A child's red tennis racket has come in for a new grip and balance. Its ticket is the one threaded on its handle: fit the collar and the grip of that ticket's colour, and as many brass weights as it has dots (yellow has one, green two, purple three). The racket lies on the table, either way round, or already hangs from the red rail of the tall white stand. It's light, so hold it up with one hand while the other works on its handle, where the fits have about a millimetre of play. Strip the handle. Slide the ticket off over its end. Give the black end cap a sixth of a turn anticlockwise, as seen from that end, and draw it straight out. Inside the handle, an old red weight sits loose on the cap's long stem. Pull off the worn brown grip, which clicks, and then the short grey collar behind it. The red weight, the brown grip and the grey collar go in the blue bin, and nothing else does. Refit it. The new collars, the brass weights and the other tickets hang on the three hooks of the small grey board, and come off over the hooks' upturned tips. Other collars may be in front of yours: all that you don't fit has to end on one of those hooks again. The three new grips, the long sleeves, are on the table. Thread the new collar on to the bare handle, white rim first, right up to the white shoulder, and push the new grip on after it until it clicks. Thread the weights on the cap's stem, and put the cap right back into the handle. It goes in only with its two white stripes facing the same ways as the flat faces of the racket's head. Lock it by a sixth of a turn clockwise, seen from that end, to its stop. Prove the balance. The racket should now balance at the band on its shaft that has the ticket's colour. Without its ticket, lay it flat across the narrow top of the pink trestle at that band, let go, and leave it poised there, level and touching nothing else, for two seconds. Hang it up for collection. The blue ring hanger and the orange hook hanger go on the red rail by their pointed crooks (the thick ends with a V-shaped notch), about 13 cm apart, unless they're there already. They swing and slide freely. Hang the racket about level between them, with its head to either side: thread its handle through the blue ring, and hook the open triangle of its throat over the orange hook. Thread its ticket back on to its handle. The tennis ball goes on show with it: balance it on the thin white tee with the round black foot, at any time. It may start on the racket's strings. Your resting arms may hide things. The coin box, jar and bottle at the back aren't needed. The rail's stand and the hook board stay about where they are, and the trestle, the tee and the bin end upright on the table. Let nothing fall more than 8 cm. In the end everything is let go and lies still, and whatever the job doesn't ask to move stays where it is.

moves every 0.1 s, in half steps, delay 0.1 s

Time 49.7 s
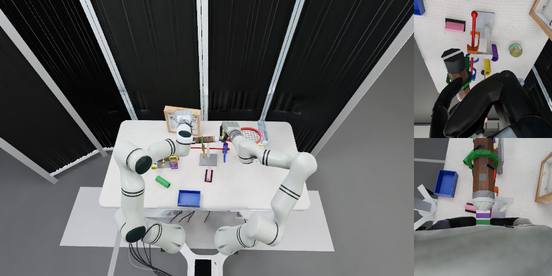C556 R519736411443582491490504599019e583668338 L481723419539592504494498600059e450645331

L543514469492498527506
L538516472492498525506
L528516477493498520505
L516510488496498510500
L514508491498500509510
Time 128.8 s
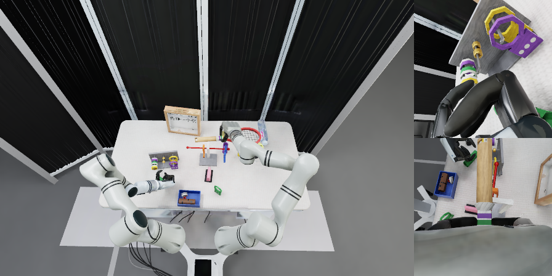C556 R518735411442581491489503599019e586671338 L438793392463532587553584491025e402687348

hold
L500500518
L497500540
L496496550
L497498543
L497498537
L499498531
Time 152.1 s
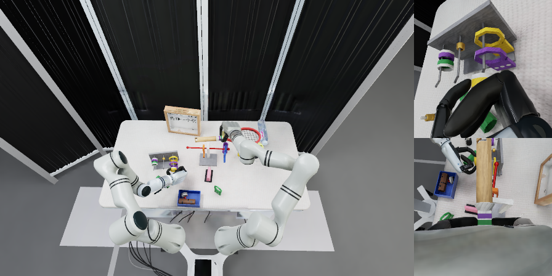C556 R518735411442581491489503599019e586671338 L452792395449559563580560508033e411690354

L499506520
L497506521
L500506516
L499504510
L501508508
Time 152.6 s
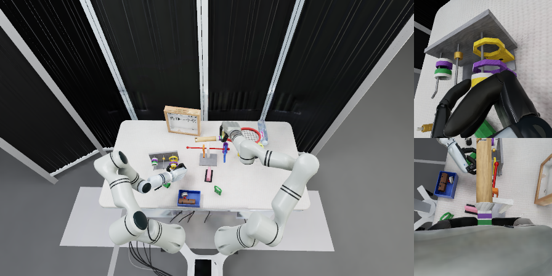C556 R518735411442581491489503599019e586671338 L452793400449559563580560508033e411691354

L499510510
L498512509
L498508506
L499504502500498500521
L500500500500498500521
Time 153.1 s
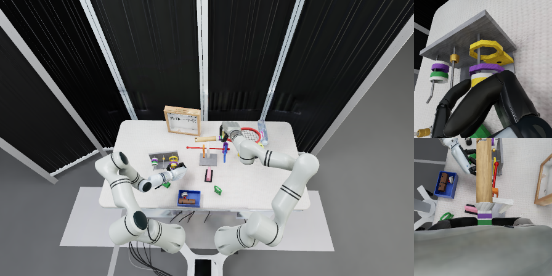C556 R518735411442581491489503599019e586671338 L451795402449559563580560509033e411692354

L503498500500500500517
L503498500500502500505
hold
hold
hold
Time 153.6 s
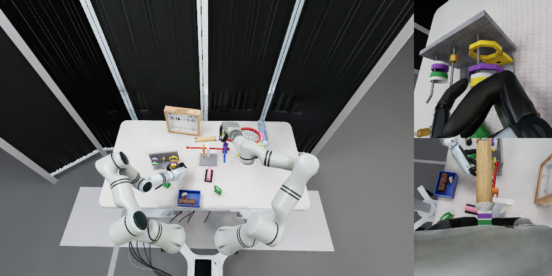C556 R518735411442581491489503599019e586671338 L452795402449559563580560508043e412693354

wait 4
L503500476
L505500451
L504504437
L503504439
L474502451491500498500
L445500463486502498500
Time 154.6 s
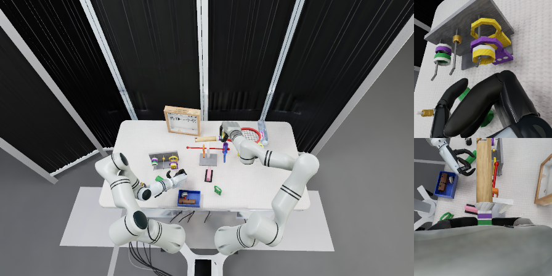C556 R518735411442581491489503599019e586671338 L452794390450560563580559507043e410694353

L442494481489502504500
L442494487489504504500
L438496489487506499500
L432496493490508502500
L457496497496508505500
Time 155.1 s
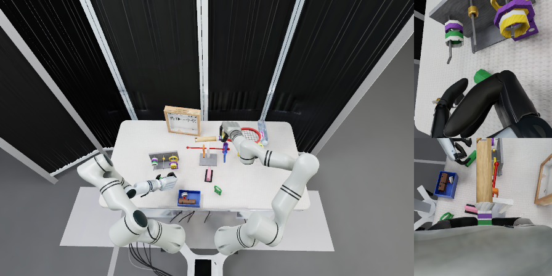C556 R518735411442581491489503599019e586671338 L438794384452569555581558498043e400685347

L469500508499508504500e503488500
L471502512499506502500
L473500516502508501500
L478500513500508500500
L484502510500506500500
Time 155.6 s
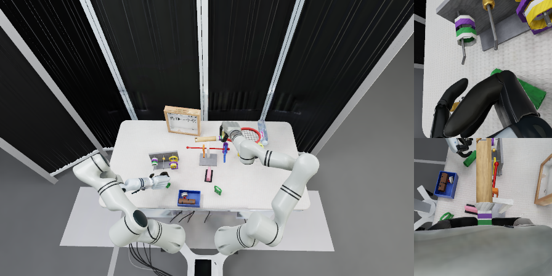C556 R518735411442581491489503599019e586671338 L429794386454569556580559492043e399682345

L488502508502506501500
L489502506
L488502505499504502500
L488502505
L493500505
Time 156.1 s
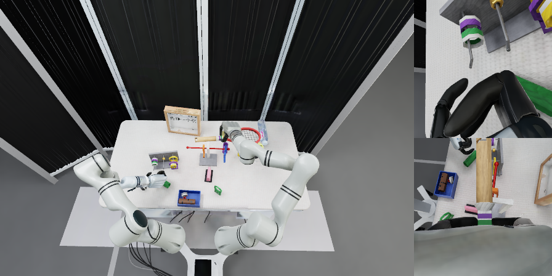C556 R518735411442581491489503599019e586671338 L426795388456569557580560490043e400683345

L499500502
hold
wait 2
L499500520500502500500
L494500540
L496498547
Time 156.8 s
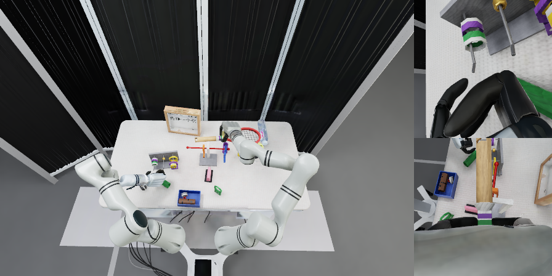C556 R518735411442581491489503599019e586671338 L424795391456570557580560489043e401683346

L498500538
L498500533
L498500527
L499500523
L501502511
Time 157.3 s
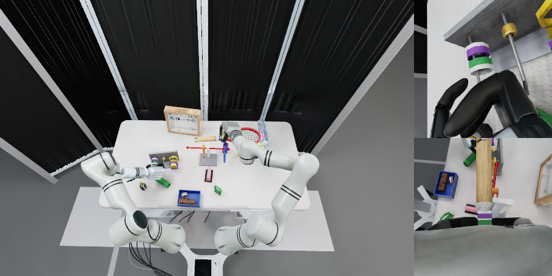C556 R518735411442581491489503599019e586671338 L423795400456569557579560489043e404685349

L502502510
L499500513
L498498514
L498500514
L499502513
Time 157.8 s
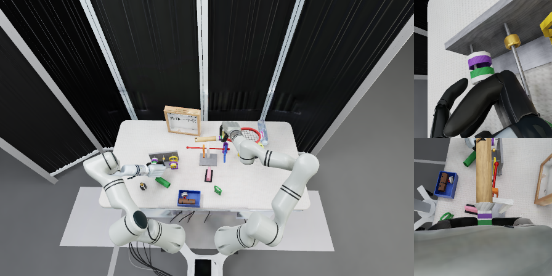C556 R518735411442581491489503599019e586671338 L423795404456569557579560489043e405686350

L501500508
L500500503500502500460
L502500501500502500460
L500500500500500500472
L500500500498500499472
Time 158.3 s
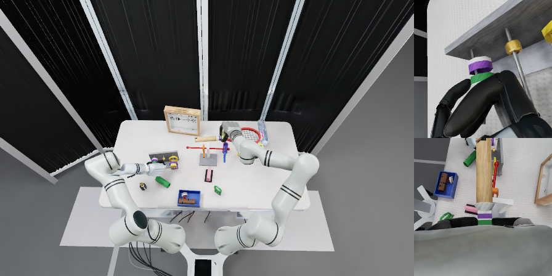C556 R518735411442581491489503599019e586671338 L423795405457569558579560488033e406687351

L500500500500500500472
hold
hold
hold
hold
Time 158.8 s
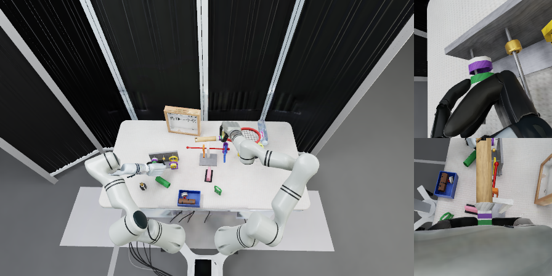C556 R518735411442581491489503599019e585671339 L423795405457569558579560488033e406687350

R485504505497502503490 L503492479
R471506512493504505490 L506486457
R463508512492502506490 L505484449
R463508512493502505490 L501486448
R464510511493504505490 L502490443
R461510511492502506490 L502492440
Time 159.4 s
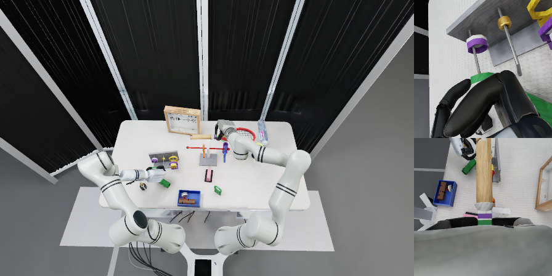C556 R511737414438578489492508599019e580673344 L425792394457569558579560487033e402681347

R463510512492502506490 L503476457505490491490
R463508512492502506490 L504458477509484484490
R463508512490502505490 L506440500514478478490
R463510512490504505490 L505430512518476476490
R476506506495502503490 L502456510512484486490
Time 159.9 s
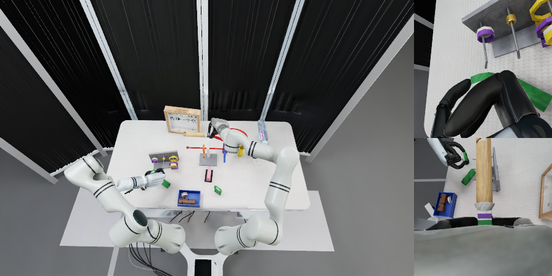C556 R502739418434574485494515599019e572676349 L427782387459569559586550501033e395677340

R478506504495500503490 L502458513511484488490
R471506512493502505490 L504444520516480482490
R475506505 L501456517512486486490
R475506505496502505490 L501458517513484488490
R472506510495502506490 L503444527517480483490
